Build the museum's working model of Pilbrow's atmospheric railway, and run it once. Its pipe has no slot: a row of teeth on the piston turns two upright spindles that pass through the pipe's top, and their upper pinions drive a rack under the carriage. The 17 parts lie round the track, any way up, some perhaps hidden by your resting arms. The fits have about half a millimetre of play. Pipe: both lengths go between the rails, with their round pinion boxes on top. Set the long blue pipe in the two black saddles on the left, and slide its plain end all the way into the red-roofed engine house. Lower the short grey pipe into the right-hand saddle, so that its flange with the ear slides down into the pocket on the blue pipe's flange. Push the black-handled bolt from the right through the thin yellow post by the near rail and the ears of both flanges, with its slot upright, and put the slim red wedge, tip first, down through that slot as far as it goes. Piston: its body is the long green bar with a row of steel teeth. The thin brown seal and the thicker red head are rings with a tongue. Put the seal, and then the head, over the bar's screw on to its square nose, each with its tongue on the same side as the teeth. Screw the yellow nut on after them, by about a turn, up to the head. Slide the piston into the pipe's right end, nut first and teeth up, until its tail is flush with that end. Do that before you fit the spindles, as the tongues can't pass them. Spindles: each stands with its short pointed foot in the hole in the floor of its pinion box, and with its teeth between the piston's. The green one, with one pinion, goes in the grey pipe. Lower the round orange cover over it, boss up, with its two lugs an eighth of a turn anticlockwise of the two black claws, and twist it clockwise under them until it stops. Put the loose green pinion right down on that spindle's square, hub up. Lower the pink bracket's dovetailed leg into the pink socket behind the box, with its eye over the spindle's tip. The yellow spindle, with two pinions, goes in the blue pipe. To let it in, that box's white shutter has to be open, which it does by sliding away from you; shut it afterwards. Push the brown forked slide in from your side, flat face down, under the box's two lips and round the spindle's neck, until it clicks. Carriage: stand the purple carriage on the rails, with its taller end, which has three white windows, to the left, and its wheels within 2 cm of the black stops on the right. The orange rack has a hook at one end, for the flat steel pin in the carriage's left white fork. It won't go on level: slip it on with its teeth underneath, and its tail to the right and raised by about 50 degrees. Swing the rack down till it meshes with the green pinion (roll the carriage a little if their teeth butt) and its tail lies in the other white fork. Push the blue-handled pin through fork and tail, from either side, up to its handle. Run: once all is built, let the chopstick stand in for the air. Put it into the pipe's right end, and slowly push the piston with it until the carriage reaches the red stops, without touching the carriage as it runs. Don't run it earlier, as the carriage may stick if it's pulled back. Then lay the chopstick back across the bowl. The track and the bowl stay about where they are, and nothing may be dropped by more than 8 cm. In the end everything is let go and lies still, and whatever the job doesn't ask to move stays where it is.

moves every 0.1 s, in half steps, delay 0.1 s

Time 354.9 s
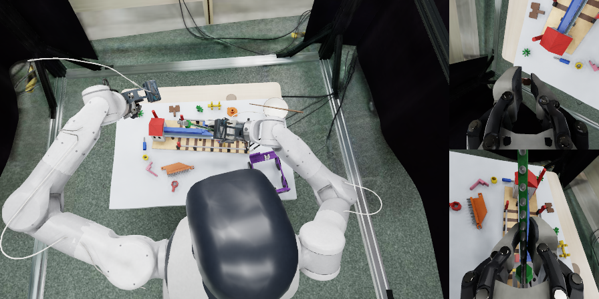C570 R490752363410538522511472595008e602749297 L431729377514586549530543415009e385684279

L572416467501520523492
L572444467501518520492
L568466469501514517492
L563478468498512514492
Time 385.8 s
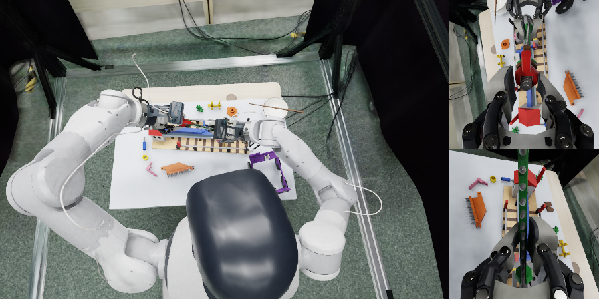C570 R490753363411539522512472595008e603749297 L471729359572568515490531406029e416641284

R497494497 L500500500
R496494496 L500500500500500500490
R497494497
R497494497
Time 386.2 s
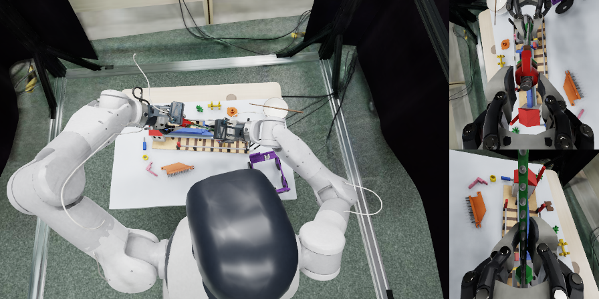C570 R490753363411539523512472595008e603749297 L471729359572568515490531406029e416642284

R497494497
R497494497
R497494497 L500502500500500500514
R497494497 L500502500500500500510
R497494497 L500502500500500500508
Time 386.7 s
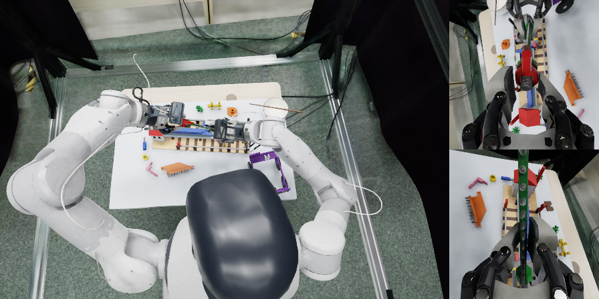C570 R490752363410538522511472595008e603749297 L471729359571568515490532406034e416642284

R502504504
R502504504
R503504503
R503504503
R503506503
R503506503
R503504503
R503504503
R503506503
R503506503
R503504503
R503504503
R503506503
R503506503
R503504503
R503504503
R503506503
R503506503
R503504503
R503504503
R503506503
R503506503
R503504503
R503504503
R503506503
R503506503
R503504503
R503504503
R524500524511496494492 L487484497500500500505
R542494546522492490492 L474470493500500500505
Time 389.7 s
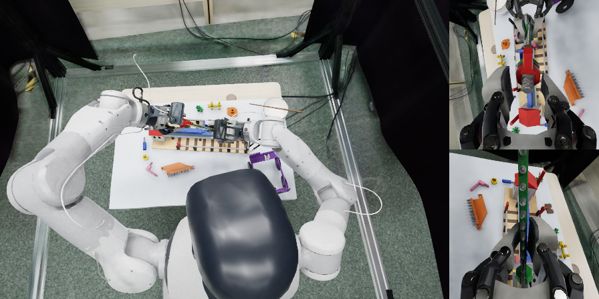C570 R490751363410538521509470595008e603749298 L470729358571568515490531406038e416642284

R546492554519496490492 L473466497
R546490551519494490492 L457492497502502507500
R551490554523492489492 L439514494505506515500
R550492552519494490492e521458519 L443518495504504514500
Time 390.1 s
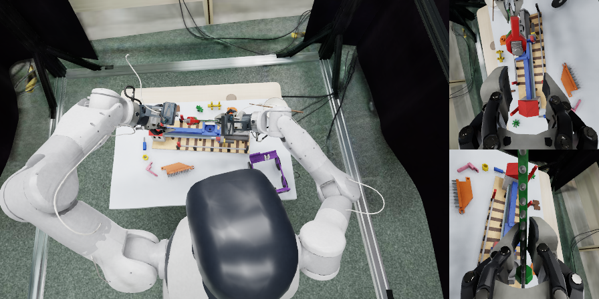C570 R498749371411540521500455589008e604744300 L463727357569571514486531406042e414641281

R544492547517494493492e521454519 L456530498504504514500
R544496547518494489492 L459548498505508518500
R547494550519494488492 L457560497503510521500
R532496534512496492492 L474538499501506514500
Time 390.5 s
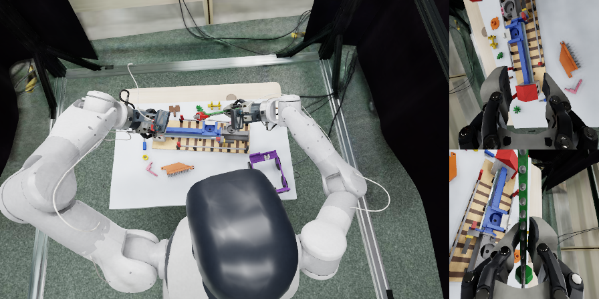C570 R506746380412543521492443582008e607737304 L453735356560579513477532408042e412642281

R529494534511496494492e515460513 L476540500502504513500e494512510
R535496539517492493492e515448516 L467554498503508518500e492516515
R551494554521494489492 L464562495501510520500
R536500535512498492492 L479538497501506511500
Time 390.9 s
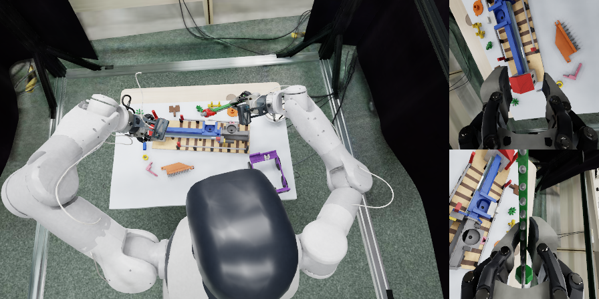C570 R512744387412544520484434574008e608730307 L447745355551586511468530410042e412644284

R517500517 L477540499499506513500
R506504505e510480501 L466554499501510520500
R506504505e510478501 L461564495500512521500
R509506505 L476542497499506513500
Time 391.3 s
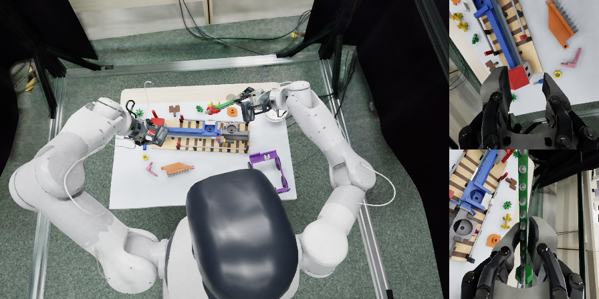C570 R514744390413545521483432571008e609726308 L441755355541591509459527413042e414647288

R507504504 L476542497499506513500e497516516
R506502505 L466552499501510517500e500522521
R506502505 L464562498500512518500
R504504504 L477540499499508513500
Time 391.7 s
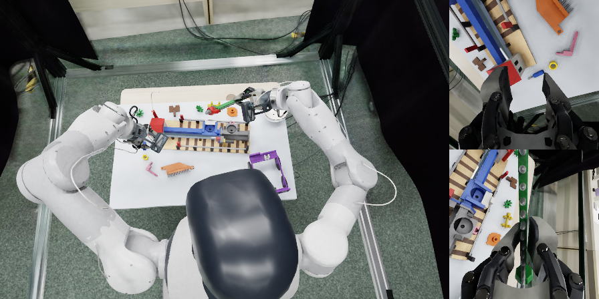C570 R515744390413545521482432571008e609725308 L435765354531595507450522416042e414650292

R504504504 L476542497499508513500
R504504504 L466554499500510518500
R504504504 L463566494497512521500
R504504504 L476542497498508514500
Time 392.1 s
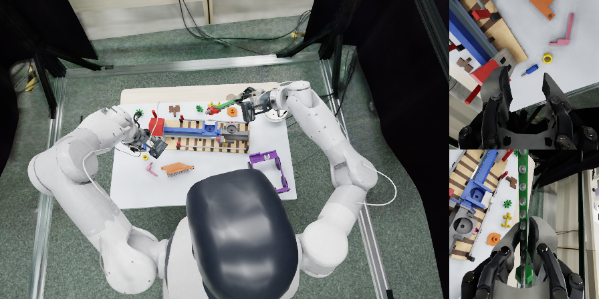C570 R515744390413545521482432571008e609725308 L429776354520598505442515420042e417654298

R504504504 L476542497497506513500
R504502504 L466554499498510517500e504534525
R503502503 L464562495497512519500e506540527
L480542496498508511500
